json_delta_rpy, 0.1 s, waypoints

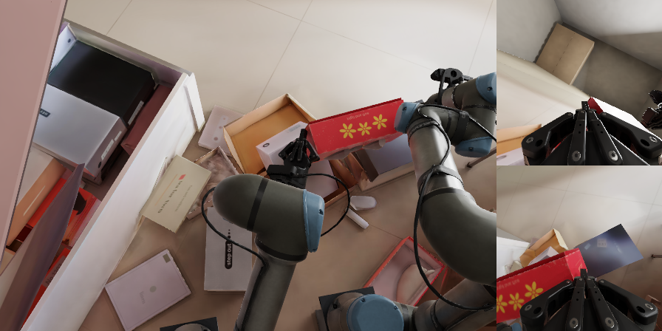R 536 -529 481, 32 17 -93, -22 -94 -25, 0. L 533 -193 485, 91 -41 9, -39 -76 52, 0. Camera 52 63 1579, 35 -7 -93, -18 -98 0

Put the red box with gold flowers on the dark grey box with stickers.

{"right": {"position": {"x": -6.9, "y": -10.4, "z": -5.4}, "rotation": {"roll": 0.8, "pitch": 0.6, "yaw": -0.7}}, "left": {"position": {"x": -3.8, "y": -19.4, "z": -4.3}, "rotation": {"roll": -0.1, "pitch": 0.4, "yaw": -2.1}}}
